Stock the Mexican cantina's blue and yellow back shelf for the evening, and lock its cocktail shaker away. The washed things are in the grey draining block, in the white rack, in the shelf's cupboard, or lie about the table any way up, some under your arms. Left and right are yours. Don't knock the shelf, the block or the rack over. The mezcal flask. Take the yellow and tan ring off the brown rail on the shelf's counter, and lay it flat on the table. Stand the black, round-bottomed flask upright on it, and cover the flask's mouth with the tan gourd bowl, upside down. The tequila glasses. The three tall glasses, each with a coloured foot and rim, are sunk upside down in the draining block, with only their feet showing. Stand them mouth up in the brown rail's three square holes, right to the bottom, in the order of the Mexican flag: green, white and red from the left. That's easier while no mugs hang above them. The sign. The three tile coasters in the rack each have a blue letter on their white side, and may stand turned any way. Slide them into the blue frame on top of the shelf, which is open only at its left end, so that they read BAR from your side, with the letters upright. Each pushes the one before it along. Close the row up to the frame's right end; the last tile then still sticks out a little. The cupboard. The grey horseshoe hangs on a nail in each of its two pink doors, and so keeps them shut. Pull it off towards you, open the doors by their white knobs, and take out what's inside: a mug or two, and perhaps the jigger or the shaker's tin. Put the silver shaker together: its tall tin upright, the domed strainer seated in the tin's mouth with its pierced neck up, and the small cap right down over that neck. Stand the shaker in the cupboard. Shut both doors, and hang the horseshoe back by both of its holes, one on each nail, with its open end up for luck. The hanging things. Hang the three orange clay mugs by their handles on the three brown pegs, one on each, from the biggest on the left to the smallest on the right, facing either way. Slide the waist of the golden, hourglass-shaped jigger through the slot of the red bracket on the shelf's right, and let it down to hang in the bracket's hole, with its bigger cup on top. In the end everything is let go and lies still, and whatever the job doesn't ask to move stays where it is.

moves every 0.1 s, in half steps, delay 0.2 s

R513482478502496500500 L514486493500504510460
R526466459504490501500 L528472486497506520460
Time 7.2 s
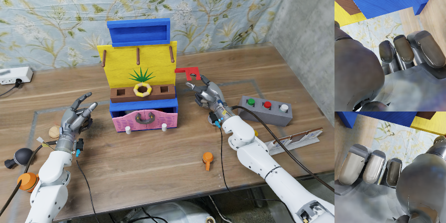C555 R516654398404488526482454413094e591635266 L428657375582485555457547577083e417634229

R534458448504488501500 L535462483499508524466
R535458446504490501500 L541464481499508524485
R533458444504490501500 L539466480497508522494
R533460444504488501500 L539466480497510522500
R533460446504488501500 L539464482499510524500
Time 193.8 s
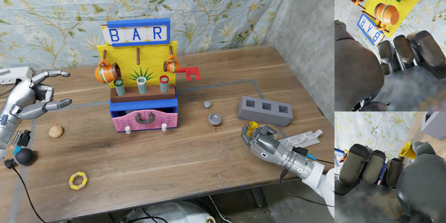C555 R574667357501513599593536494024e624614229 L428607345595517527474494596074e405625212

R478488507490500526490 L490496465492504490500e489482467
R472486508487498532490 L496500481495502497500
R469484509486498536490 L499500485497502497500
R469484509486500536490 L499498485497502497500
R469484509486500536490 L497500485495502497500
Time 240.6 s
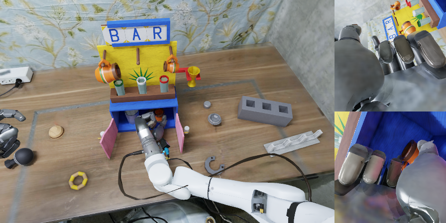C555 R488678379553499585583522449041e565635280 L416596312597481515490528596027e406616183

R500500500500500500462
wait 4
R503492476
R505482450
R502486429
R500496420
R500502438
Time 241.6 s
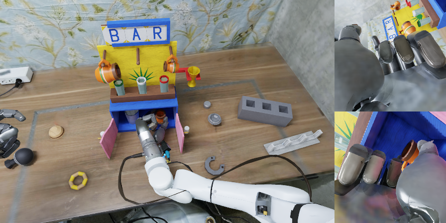C555 R489675372554499584582523448040e569635278 L416596312597481515490528596027e406616183

R499490440497500505490
R502472437497502512490
R496480454498500510490e516514465
R492464480494500519490e513512470
R496440501489506530490
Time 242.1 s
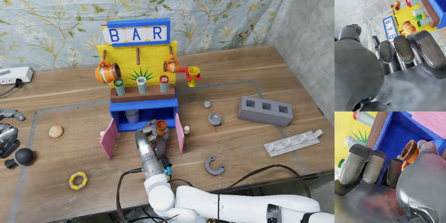C555 R489671358553502585581526448040e574637274 L416596312597481515490528596027e406616183

R492410508491506539490
R491408510493506539490
R494412509493508539490e495508485
R494412509491508539490e486512478
R492416506489506539490
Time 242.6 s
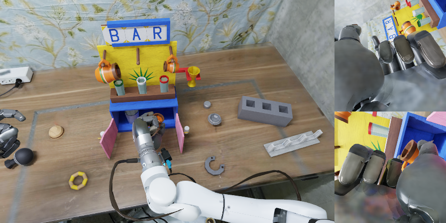C555 R487654359553526581568544441040e575638271 L416596312597481515490528596027e406616183

R494416509491506539490
R494422509491508539490
R494426509491508539490e464512477
R492436508492506537490e460514470
R494448507491506539490
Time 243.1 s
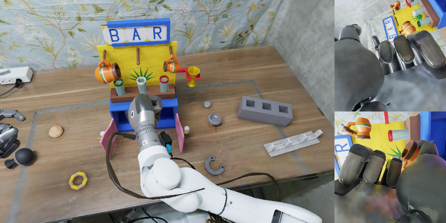C555 R485636360545549574548557433040e570640268 L416596312597481515490528596027e406616183

R496458507489508539490
R494460507489508539490
R494464509492508537490e457508472
R496468509492506537490e457508465
R496476507489506539490
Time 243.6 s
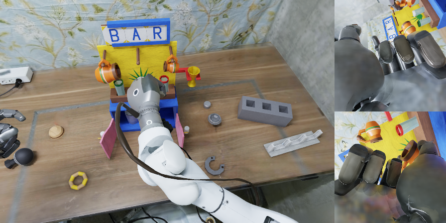C555 R483625362530568567524563426040e561642263 L416596312597481515490528596027e406616183

R498476508489508539490
R494476507490508537490
R494478507490508537490
R494480509492506537490
R493482511492506537490
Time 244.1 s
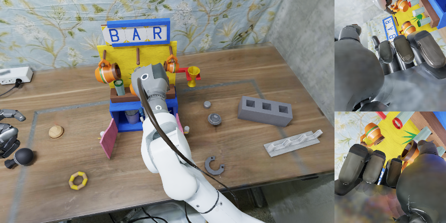C555 R481619364508580559499559420040e551642258 L416596312597481515490528596027e406616183

R496490516493506523490e471494491
R497494520496504509490e481494502
R497498520499500504490
R498496518499500504490
R500498516
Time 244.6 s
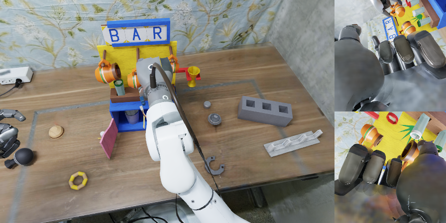C555 R479617367495583555487554417040e546641257 L416596312597481515490528596027e406616183

R498498516499502504490
R498498516
R498498510e503498513
R499498504e506500510
hold
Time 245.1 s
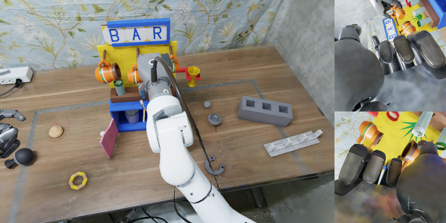C555 R479616371494584555485553417040e545640259 L416596312597481515490528596027e406616183

hold
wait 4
R502500500
R504500501
R503500507
R503498513
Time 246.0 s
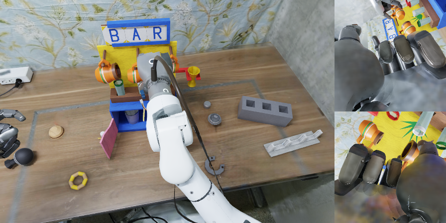C555 R479617371494584555485553417040e545640260 L416596312597481515490528596027e406616183

R503498515
R501498515
R500500516
R501498515e505496515
R501498515e504496517
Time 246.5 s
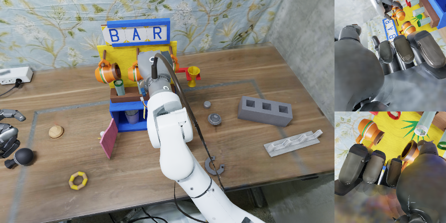C555 R479617374494584554485553417040e545640262 L416596312597481515490528596027e406616183

R500496516
R499498514
R501498515
R500498516
R501498515
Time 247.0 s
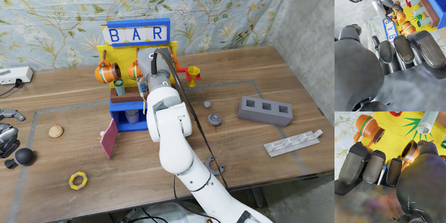C555 R479617377494584555485553417040e546639265 L416596312597481515490528596027e406616183

R502502511
R501510506
R501510504
R502512502
R503514503
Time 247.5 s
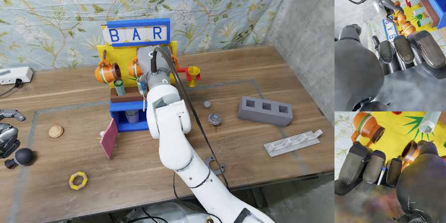C555 R478618379494583555485553417040e545639266 L416596312597481515490528596027e406616183

R504512501
R504508501
R504508501
R504508501
R504508501
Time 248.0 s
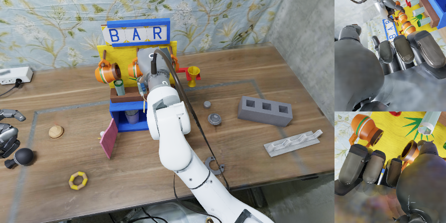C555 R478619379494583555485554417040e546639265 L416596312597481515490528596027e406616183

R504508501
R500500500
hold
R498498500
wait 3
R500498500502500500527
R500498500502500500527
R499492496502500500522
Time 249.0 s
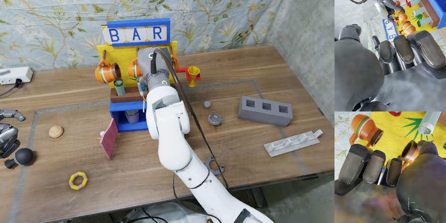C555 R478619379494583555485554417041e545639265 L416596312597481515490528596027e406616183

R500484492
R502460474502498502500
R505440458
R520456447502492511500
R536484443498486518500
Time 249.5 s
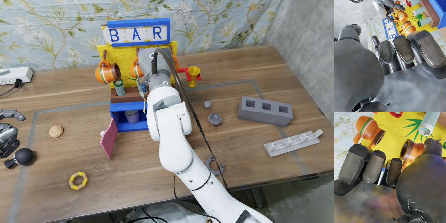C555 R480615375494584554484553417062e547640263 L416596312597481515490528596027e406616183

R554506443496486518500
R540496468499494512500
R540500468501494513500
R541506454498488516500
R560512446498488518500
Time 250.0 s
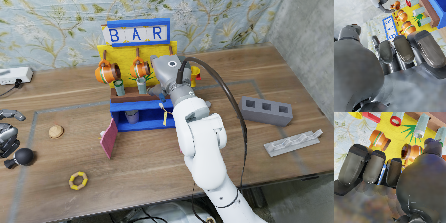C555 R487614363477583550487548413062e558644254 L416596312597481515490528596027e406616183

R543502467499494512500
R541508466499496512500
R534514450498490518500
R548524441496490519500
R537514463497496512500
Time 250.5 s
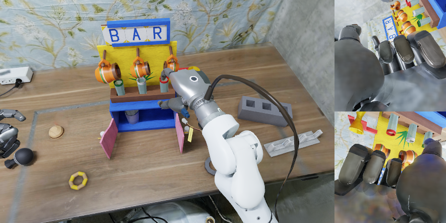C555 R496618352460581544488543411062e571645240 L416596312597481515490528596027e406616183

R522524468498500510500
R500534455496496518500
R499552442493494521500
R504534464495498511500
R492538472496502509500
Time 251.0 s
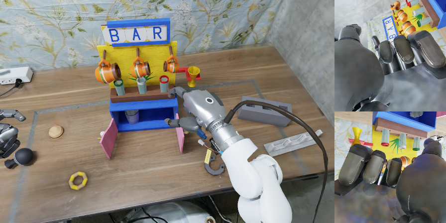C555 R499626341446575539486538408062e581642222 L416596312597481515490528596027e406616183

R470540471497502514500
R456558459493502515500
R467538472493500511500
R466536478493502511500e488496481
R461538483495504511500
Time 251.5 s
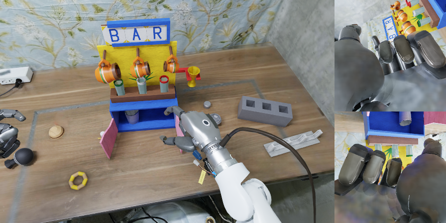C555 R494638334441572536481532407062e580638210 L416596312597481515490528596027e406616183

R448554476493504513500
R463536481496502509500
R466538494494504509500
R461542509493508511500
R450554511491508512500
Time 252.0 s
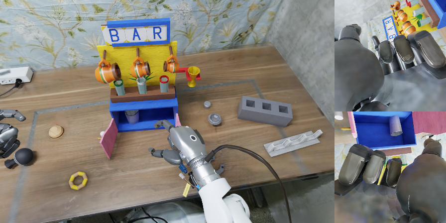C555 R487648332437568536475526407062e575638207 L416596312597481515490528596027e406616183

R466532506496504509500
R473528520496506507500
R471532538494510507500
R463540547492510508500
R474522531497506505500
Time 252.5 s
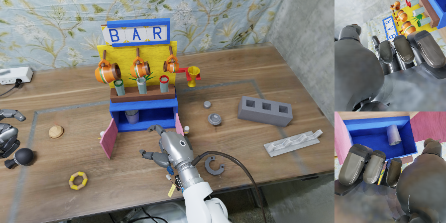C555 R478661337434566536466517407062e565640210 L416596312597481515490528596027e406616183

R481518539497506503500
R478524552497508505500
R475530564494510507500
R485518546497508503500
R487516546497508503500e481508547
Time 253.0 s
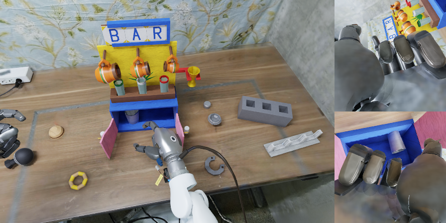C555 R472668346434566536461511409062e556642218 L416596312597481515490528596027e406616183

R483524556495508503500e478508559
R476526560495508503500
R481512545499506504500
R487510538500506502500
R490512537498506502500e494504544
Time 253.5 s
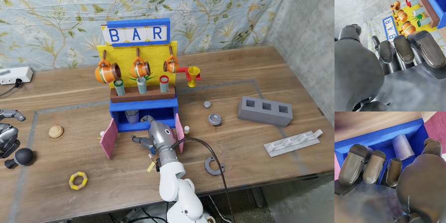C555 R468675357435566537455506411062e550643229 L416596312597481515490528596027e406616183

R488508534497506503500e498504547
R489502530
R487500522502502502500
R490500518
R492498517500502502500
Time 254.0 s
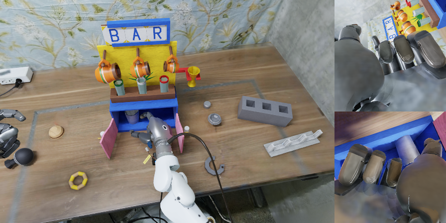C555 R467680364435566538451503413062e548643237 L416596312597481515490528596027e406616183

R496496518e504502526
R496498518500504502500e506502528
R494498517
R490492510
R494492507
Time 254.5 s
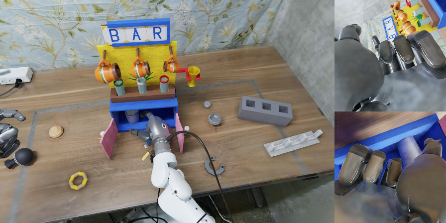C555 R466682367436566538449501414062e547643242 L416596312597481515490528596027e406616183

R495490503
R495490503
R495488503
R495488503
R495488503
R495488503
R495488503
R498490502
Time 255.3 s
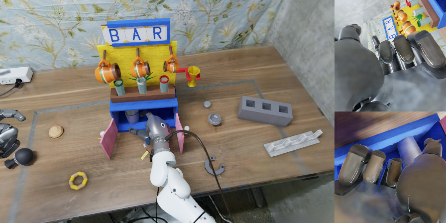C555 R465682368436566539449501414062e547643243 L416596312597481515490528596027e406616183

R498494502
R498496500
hold
hold
hold
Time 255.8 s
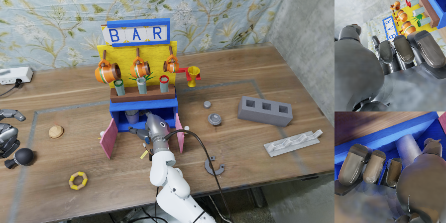C555 R465681368436566539449501414062e546643244 L416596312597481515490528596027e406616183

hold
R497500520500500500514
R496500536500500500514
R501500533500500500508
R498506526
R491514521
R491512522e500496535
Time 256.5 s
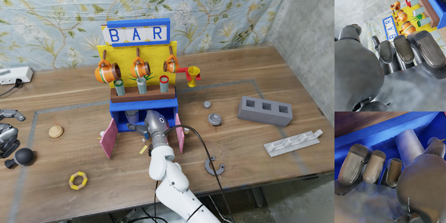C555 R464681373435566539450501414075e545642248 L416596312597481515490528596027e406616183

R493510521e505496534
R497506514
R494508507
R492512506
R490514506
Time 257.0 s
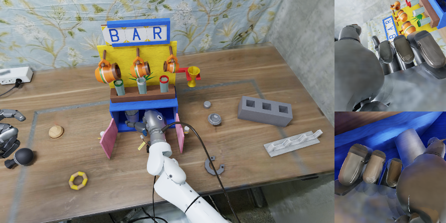C555 R462683377435566539449501414075e544641254 L416596312597481515490528596027e406616183

R490512508
R495508505e504498517
R499504504e509500514
hold
hold
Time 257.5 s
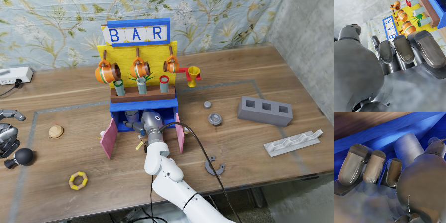C555 R460685378435566539449501414075e544641256 L416596312597481515490528596027e406616183

R504502501
R504502501
hold
hold
hold
